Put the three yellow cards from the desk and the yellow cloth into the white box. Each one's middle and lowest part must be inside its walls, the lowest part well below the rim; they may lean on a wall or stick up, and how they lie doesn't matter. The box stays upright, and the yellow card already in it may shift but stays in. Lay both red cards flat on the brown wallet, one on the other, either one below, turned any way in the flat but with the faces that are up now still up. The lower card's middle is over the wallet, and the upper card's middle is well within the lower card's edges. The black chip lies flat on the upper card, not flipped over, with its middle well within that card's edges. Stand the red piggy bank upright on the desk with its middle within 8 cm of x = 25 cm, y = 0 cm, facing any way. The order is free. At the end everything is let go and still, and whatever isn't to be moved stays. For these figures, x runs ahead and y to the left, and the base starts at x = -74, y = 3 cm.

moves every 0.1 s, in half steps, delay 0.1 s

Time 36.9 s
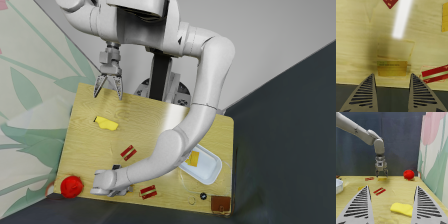C579 R422695304490521403401501510119e450609426 L438746186500594466600500499092e500615249 E500533

L498510500
hold
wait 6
L499500496498500500495
L499500496498500500495
L499500496498500500494
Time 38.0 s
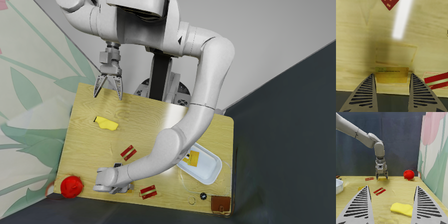C579 R422695304490521403400501510119e450609426 L438747186500594466600500499090e499618250 E500533

L499500496498500500494
L499500496498500500495
L497500497500500500494
L500498498500502500494
L500500500500500500494
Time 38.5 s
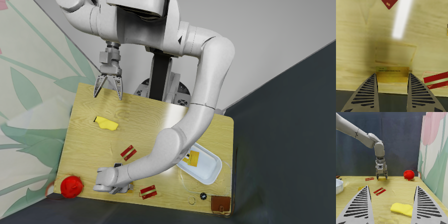C579 R422694304490521403400501510119e450609426 L438747186500594466600500499081e499618250 E500533

L500500500500500500494
L500500498500500500495
L500500500500500500495
L500500500500500500507
hold
